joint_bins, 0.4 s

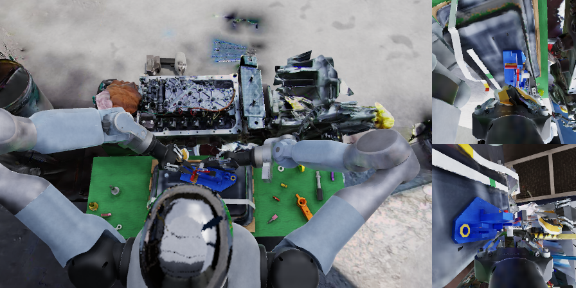R joints -138 -48 59 102 -27 24 38, 356 11 621, -4 94 -34, 10 34 93, 22. L joints 104 49 -49 -117 108 17 -39, 299 48 689, -21 -72 -67, 96 -28 -1, 13. Camera -28 -38 1726, 38 1 -92, 6 -100 1

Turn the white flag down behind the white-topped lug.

161 120 123 150 170 127 70 53 128 128 128 128 128 128 128 29
